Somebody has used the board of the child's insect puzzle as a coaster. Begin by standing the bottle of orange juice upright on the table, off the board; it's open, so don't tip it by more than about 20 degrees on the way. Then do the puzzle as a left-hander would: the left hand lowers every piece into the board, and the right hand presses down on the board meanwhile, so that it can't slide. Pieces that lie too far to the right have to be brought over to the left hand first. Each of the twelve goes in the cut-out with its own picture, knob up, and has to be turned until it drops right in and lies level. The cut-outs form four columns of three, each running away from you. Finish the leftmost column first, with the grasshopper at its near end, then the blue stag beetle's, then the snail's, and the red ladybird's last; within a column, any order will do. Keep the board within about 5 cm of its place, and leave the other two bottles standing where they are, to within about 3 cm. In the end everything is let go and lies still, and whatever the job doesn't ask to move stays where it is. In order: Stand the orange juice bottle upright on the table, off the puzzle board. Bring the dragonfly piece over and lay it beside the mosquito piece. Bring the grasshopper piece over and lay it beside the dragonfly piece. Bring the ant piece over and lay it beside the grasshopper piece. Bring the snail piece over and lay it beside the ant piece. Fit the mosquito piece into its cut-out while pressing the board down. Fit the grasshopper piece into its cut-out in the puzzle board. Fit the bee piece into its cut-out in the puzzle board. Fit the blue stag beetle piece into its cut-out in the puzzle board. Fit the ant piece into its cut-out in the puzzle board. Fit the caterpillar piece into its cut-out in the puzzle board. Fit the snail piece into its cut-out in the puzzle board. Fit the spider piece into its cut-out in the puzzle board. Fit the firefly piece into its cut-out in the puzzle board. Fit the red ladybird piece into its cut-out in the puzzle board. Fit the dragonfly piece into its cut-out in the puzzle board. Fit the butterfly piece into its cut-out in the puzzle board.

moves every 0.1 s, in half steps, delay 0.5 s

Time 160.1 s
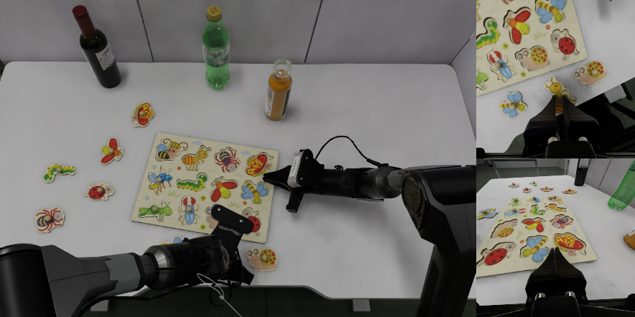C564 R516713340416547526530500595000 L493707293508598517588502452011

R507514496497500494500 L477492580493530504490
R508514497497502494500 L482492557494524503490
R507514498497502494500 L483492558493526502490
R508514497497502494500 L482492566492528500490
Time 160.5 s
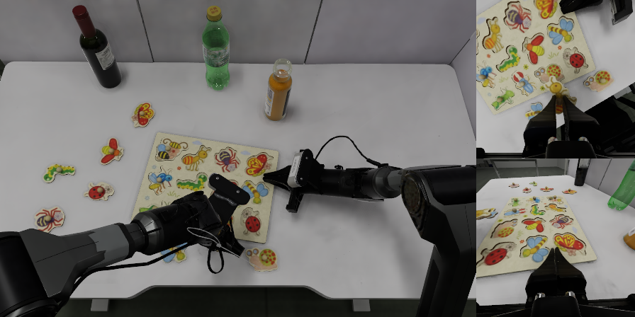C564 R516713340416547526530500595000 L489702304507599514581503442011

R508514497497502494500 L479492574492532500490
R508516497497500494500 L475492578493534499490
R508516497497500494500 L475492578493538499490
R508514497497502494500 L479490571494534497490
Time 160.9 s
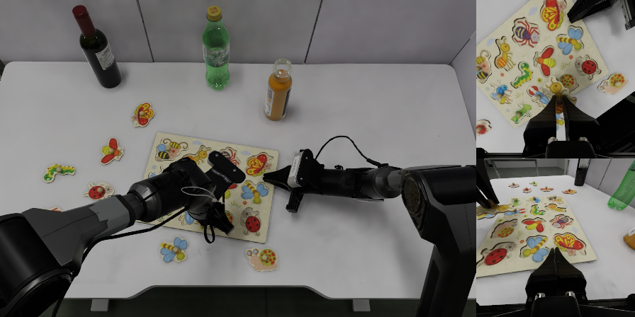C564 R516713340416547526530500595000 L486702315506599510573502431011

R507514498497502494500 L478490573494536494490
R508514497497502494500 L478492573494538494490
R508514497497502494500 L482492566494536494490
R508516497497502494500 L484502554494530494490
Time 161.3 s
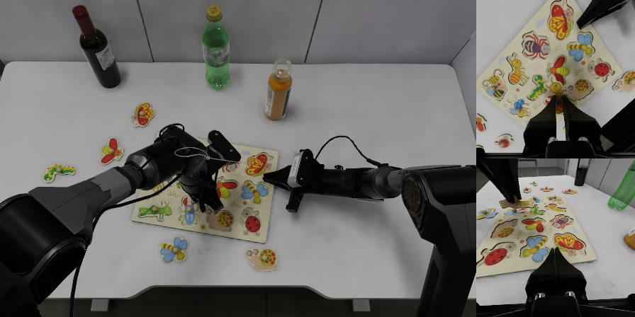C564 R516713340416547526530500595000 L482702327507600505560500420011

R507516496497500494500 L488510541497524494490
R507516496497500494500 L492514534497520494490
R507514496497502494500 L494512527497516494490
R508514497497502494500 L496502518498512496490
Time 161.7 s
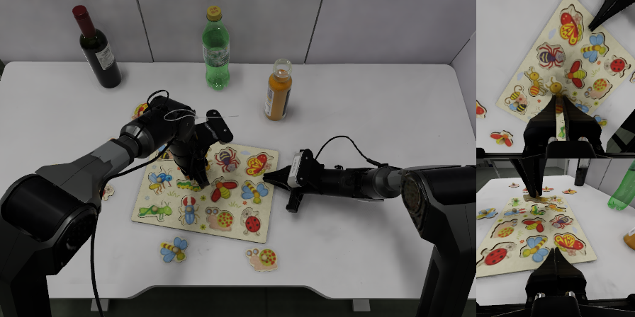C564 R516713340416547526530500595000 L478703340509600501544496410011

R508516497497500494500 L496502513498506496490
R508514497497500494500 L499502510
R508514497497502494500 L500504508
R507514498497502494500 L500504508
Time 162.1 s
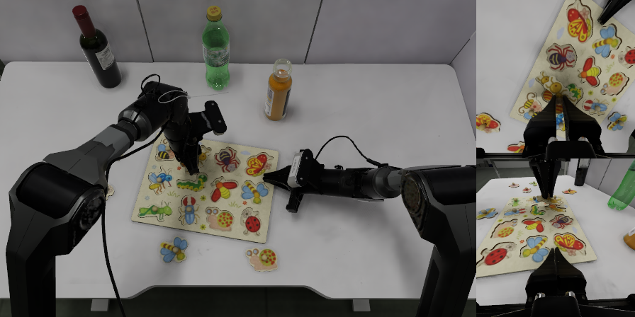C564 R516713340416547526530500595000 L476706347511599497532494405011

R508514497497502494500 L499504510
R508514497497502494500 L500504511
R508516497497500494500 L500500511
R507514496497500494500 L502496513
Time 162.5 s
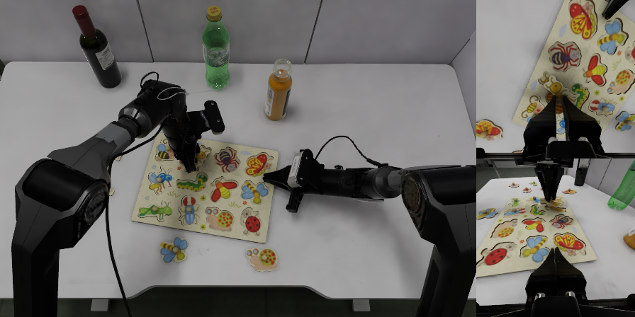C564 R516713340416547526530500595000 L475708349511599496529493404011

R507514496497502494500 L503492511
R508514497497502494500 L503492508
R508514497497502494500 L503492508
R508514497497502494500 L504492507
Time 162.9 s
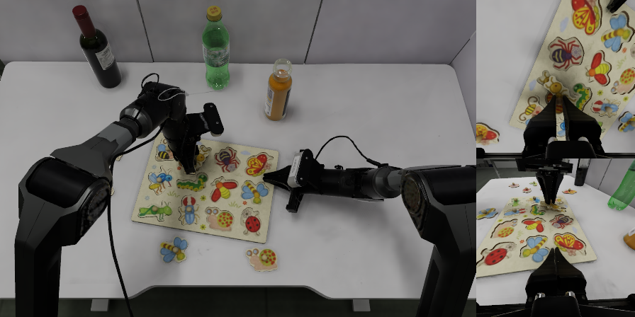C564 R516713340416547526530500595000 L474711349511599494528492404011

R508516497497500494500 L503492506
R507516496497500494500 L502494504
R508514497497502494500 L501496501
R508514497497502494500 L501496501
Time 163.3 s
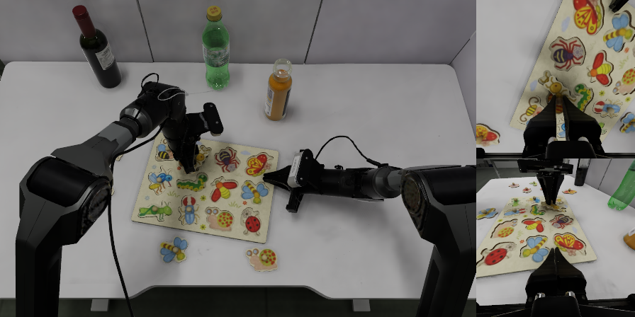C564 R516713340416547526530500595000 L474711349511599495528492404011

R508514497497502494500
R507514496497500494500
R507516496497500494500
R508516497497502494500
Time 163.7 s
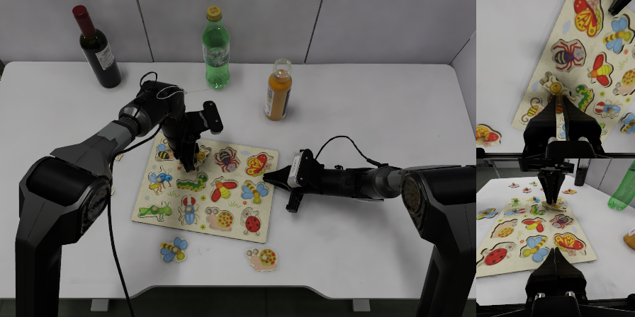C564 R516713340416547526530500595000 L474711350513599495528492404011

R508514497497502494500 L500508500
R508514497497502494500 L500516500497500503490
R507516496497502494500 L500516500
R508516497497502494500 L500514500
R508516497497500494500 L499510501
R508516497497500494500 L499512501
R507514496497502494500 L499512501
R508514497497502494500 L497512500
R508514497497502494500 L497512500
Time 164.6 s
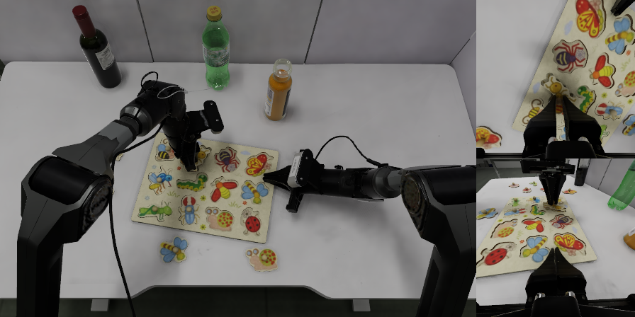C564 R516713340416547526530500595000 L475711351513599495528492404011

R508516497497500494500 L497510500
R507516496497500494500 L499510501
R508514497497502494500 L497512500
R508514497497502494500 L499508501
